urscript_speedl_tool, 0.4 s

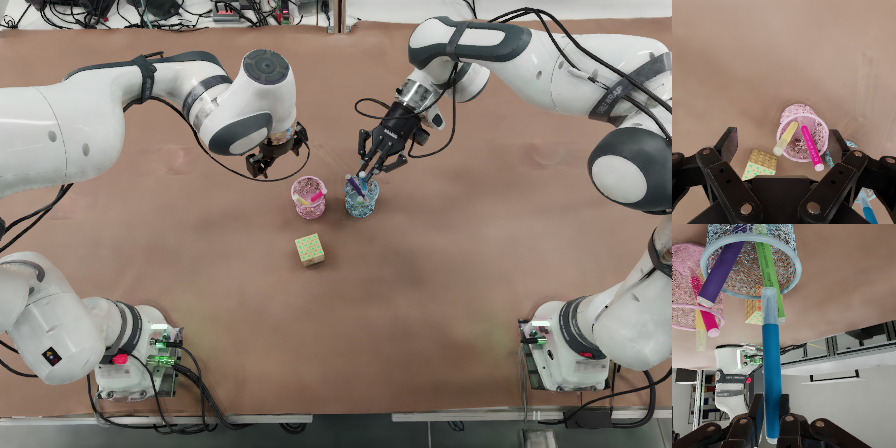R 61 820 424, -56 41 -72, 79 0 -62, 14. L -135 828 457, -6 100 7, 76 1 65, 85. Camera 1038, -1 94 35, 100 1 0

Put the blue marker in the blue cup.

speedl(in_tool([0.124, 0.001, 0.031, 0.00, -0.01, 0.01]), a=5) # right
rq_move(254) # right
speedl(in_tool([0.000, 0.000, 0.000, 0.00, 0.00, 0.00]), a=5) # left
rq_move(0) # left
